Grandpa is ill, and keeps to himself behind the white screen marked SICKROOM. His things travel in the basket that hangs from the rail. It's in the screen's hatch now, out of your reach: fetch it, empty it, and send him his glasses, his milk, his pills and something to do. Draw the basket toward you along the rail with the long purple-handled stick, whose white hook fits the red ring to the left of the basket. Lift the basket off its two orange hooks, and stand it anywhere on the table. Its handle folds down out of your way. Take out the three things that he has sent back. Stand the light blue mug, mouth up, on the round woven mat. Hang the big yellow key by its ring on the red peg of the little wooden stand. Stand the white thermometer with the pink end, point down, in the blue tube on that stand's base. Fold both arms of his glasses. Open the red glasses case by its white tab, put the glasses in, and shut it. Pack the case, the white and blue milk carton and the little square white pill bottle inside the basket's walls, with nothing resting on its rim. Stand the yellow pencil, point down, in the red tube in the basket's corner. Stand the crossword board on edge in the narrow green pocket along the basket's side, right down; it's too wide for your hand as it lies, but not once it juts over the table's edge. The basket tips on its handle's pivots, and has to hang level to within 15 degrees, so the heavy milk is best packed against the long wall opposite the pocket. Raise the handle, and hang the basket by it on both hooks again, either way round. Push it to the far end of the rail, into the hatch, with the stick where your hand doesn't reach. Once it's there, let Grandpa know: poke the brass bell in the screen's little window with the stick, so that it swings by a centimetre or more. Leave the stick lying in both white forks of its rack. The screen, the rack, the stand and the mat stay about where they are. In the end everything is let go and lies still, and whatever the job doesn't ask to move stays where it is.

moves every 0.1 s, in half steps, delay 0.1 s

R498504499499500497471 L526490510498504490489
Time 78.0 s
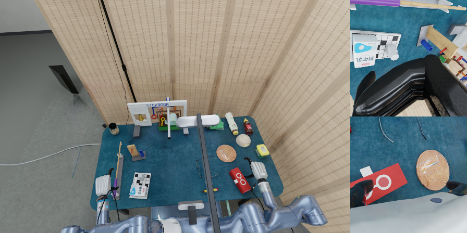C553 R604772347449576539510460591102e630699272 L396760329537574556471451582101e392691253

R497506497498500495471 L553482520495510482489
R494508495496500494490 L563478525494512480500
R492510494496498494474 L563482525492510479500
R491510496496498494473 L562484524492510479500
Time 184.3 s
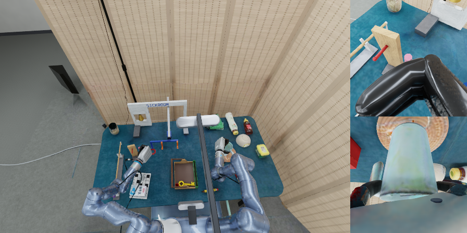C553 R585782390564576512480500598074e577703326 L429775383456570556579500562026e400702289

R524518511500498496490
R519522507
R513520506501500498490
R511514505
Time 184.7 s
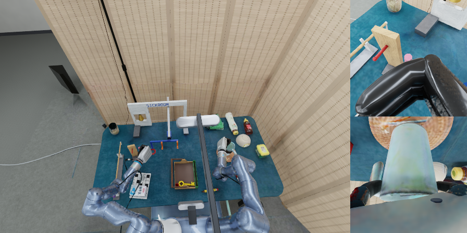C553 R590786392566574513480501598074e578706326 L429775383456570556579500562026e400702289

R505514503
R502514501
R500516500
R500516500
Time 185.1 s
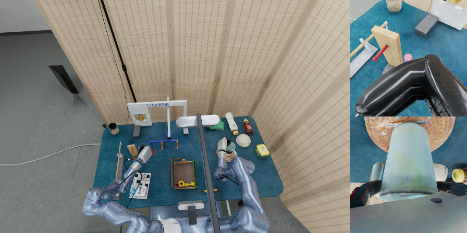C553 R591789393566574513480501598074e578709325 L429775383456570556579500562026e400702289

R503510499
R503504499
hold
hold
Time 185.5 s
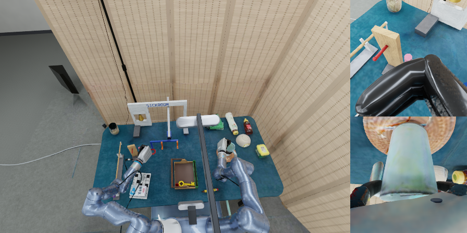C553 R591790393566574514480500598074e578710325 L429775383456570556579500562026e400702289

hold
R501502498500500500514
R500502500500500500509
hold
hold
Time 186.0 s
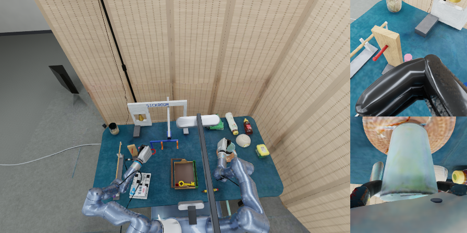C553 R591790393566574514480500598074e578711325 L429775383456570556579500562026e400702289

hold
hold
R498502499498500499517
R499502497498500499517
R500498500500500500509
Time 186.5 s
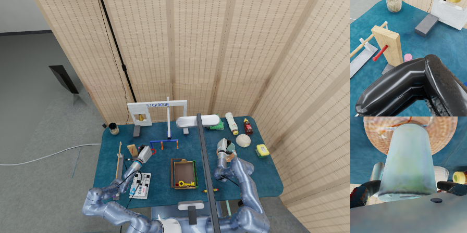C553 R591790392566574513480501598083e578711325 L429775383456570556579500562026e400702289

R499496502
hold
hold
hold
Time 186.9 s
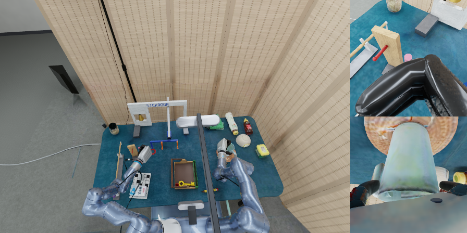C553 R591790392566574513480501598086e578710325 L429775383456570556579500562026e400702289

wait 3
R492484498 L521500479494500493525
R484468497 L542500458488498483525
R481460498 L549498452483496479512
R489476499 L524498472491498487500
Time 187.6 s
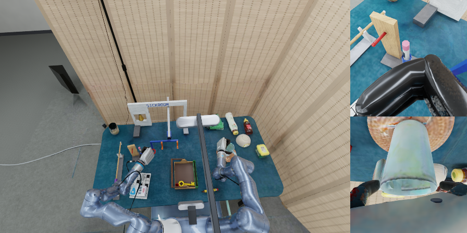C553 R589785392567573513479501598086e577707326 L436775376463578550578497562046e399700287

R487476499 L530502478490496489510
R485468495 L548506472487494485510
R479460497 L564508466483494479506
R487476499 L538506480488496488500
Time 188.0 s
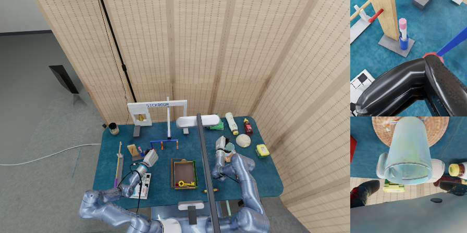C553 R586779391567573513480501598086e577702327 L445776370469585542575495565053e399699286

R496492500 L541506482488496488500
L555508477485494484500
L570510473485494480500
L543508483491496487500
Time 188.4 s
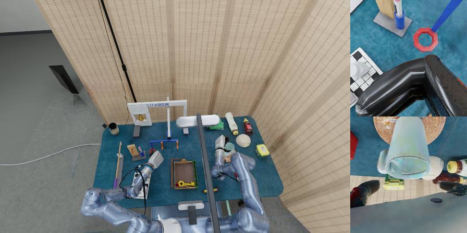C553 R585778392566574513479501598086e576700327 L455777366477591533573494568053e400700289

L541508482488496488500
L553510476485494484500
L571512471482494481500
L544510481488496488500
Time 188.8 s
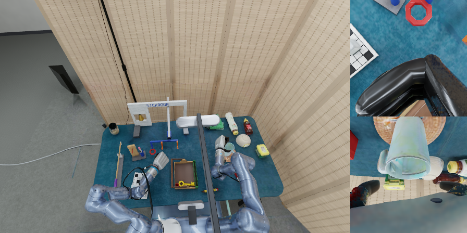C553 R585778392566574513480501598086e576700327 L464779362484596525570493571053e403702293

L542508480490496489500
L554512474487494485500
L570514468482494481500
L544508481488496488500
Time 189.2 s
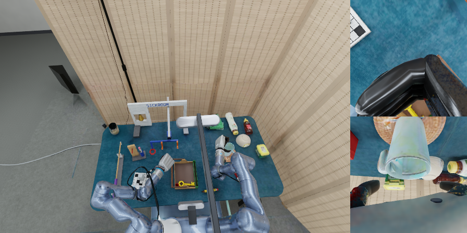C553 R585778391566574513480501598086e576700327 L476782356495599513566493575053e407706298

L543510483490496489500
L553516476487494485500
L567520469483496484500
L543512483488496488500
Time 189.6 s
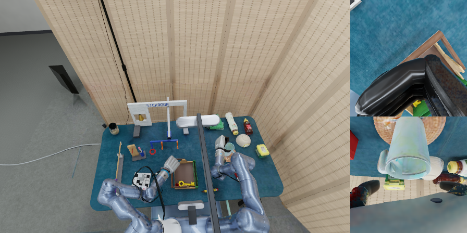C553 R585778391566574513480501598086e576700327 L487785352504600504563494578053e412711301

L537522482488496488500
L541536477486494487500
L549542470484496486500
L532530478489498490500
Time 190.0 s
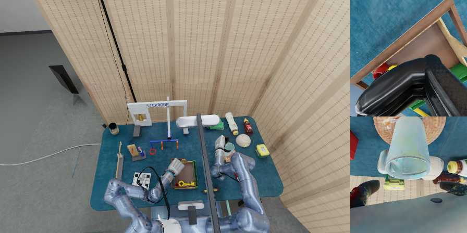C553 R585778391566574513480501598086e576700327 L495790347514599495560496580053e416717303

L524528482490498493500
L521530483492498494500
L521530483492498494500
L517522488494498495500
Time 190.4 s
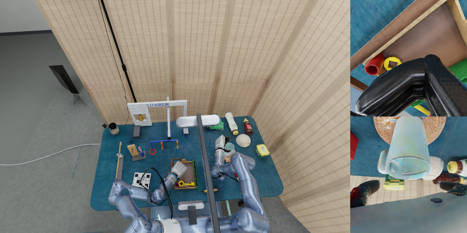C553 R585778391566574513480501598086e576700327 L500796344518598489558498581053e419722303

L513516491495500496500
L510514492495500496500
L509514491
L509512491496500498500
